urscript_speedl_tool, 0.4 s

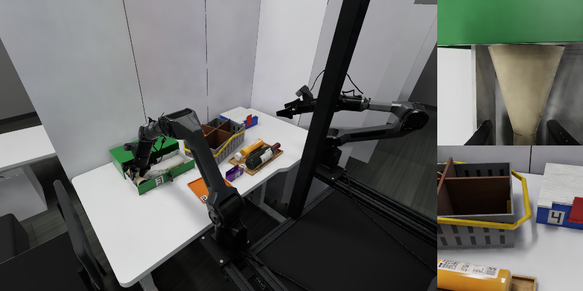R 301 414 945, -78 37 51, 55 2 83, 99. L -352 624 722, -38 93 -3, 71 31 63, 31. Camera 662, 0 54 84, 100 0 0

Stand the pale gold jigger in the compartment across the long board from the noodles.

speedl(in_tool([0.000, 0.000, 0.000, 0.00, 0.00, 0.00]), a=5) # right
rq_move(1) # right
speedl(in_tool([0.002, 0.000, -0.001, 0.00, 0.00, 0.00]), a=5) # left
rq_move(172) # left
